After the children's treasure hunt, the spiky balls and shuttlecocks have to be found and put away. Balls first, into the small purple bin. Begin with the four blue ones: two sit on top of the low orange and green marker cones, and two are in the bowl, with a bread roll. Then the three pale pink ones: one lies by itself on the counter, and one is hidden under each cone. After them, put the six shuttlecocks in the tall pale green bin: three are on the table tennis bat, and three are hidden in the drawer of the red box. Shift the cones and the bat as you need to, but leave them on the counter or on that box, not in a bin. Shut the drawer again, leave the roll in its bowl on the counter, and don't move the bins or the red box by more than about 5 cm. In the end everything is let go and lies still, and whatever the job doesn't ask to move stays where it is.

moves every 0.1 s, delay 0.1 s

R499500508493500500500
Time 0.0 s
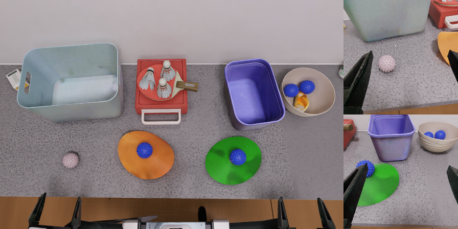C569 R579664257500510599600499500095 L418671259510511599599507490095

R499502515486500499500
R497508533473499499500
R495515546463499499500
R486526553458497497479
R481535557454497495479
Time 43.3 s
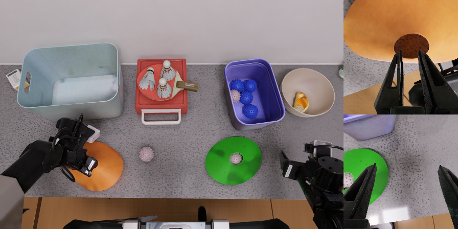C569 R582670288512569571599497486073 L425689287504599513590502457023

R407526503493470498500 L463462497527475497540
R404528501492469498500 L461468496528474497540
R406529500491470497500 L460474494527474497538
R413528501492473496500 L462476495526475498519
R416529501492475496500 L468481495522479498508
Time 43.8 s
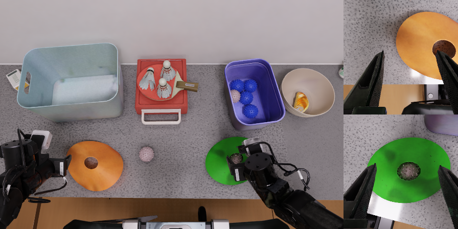C569 R543680290484576564596496528073 L408672287494583555600507500069

R418530501492476496500 L473485495518483498500
R419530501493476496500 L480491496512487499500
R420531500493477496500 L486494497509490499500
R421532500493477496500 L493497498504495499500
R423533499493477495500 L497500498
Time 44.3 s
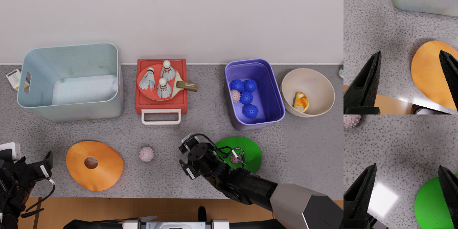C569 R505689292465581547578497563073 L397666287481567572597500525074

R434531500494481495500
R443529499494484496500
R460524499495489496500
R471520499497492497500
R485514498498495498500
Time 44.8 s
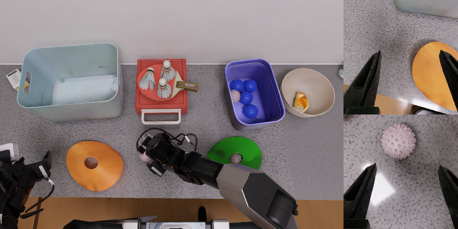C569 R479697293458586530559500581073 L397666286481567572597500526074

R493508498
R498504499
R498501499
hold
hold
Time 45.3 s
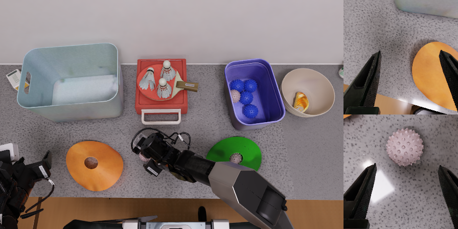C569 R477700293459587528556500583073 L397666286481567572597500526074

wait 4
R496509503
R492517506
R488527508
R486533510
R489529508
R493524506
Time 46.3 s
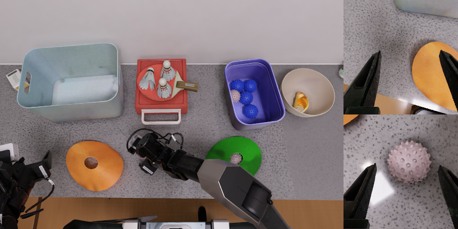C569 R471708295458586528555500583073 L397666286481567572597500526074

R496514504500500499460
R498507503500500500460
R500502502500501500470
R500500502501501500485
R500499502501501500485
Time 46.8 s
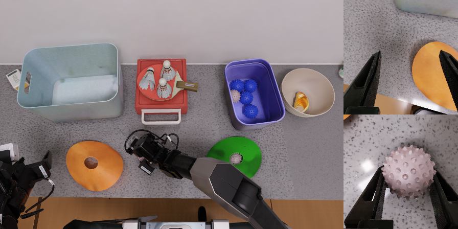C569 R470713295459587527555500584046 L397666286481567572597500526074

R500499502500500501485
R502488499
R506476498
R517461500501500499490
R524450504502498500490
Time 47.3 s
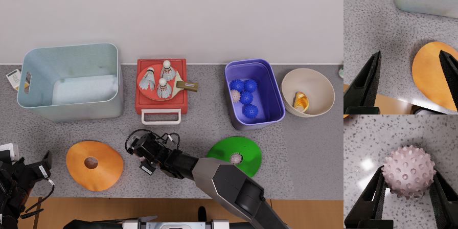C569 R472710295460588526554500584046 L397666286481567572597500526074

R541448516503496499490
R555451525503496498490
R565457532503497497490
R568462533503497497490
R569466534503497496490
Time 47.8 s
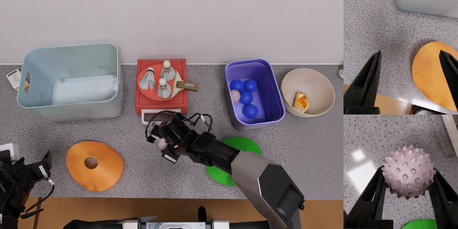C569 R492690302461589525544494589046 L397666286481567572597500526074

R569467534503497496490
R569468535503497496490
R570470535503497496490
R571474535503498496490
R571477535503498495490
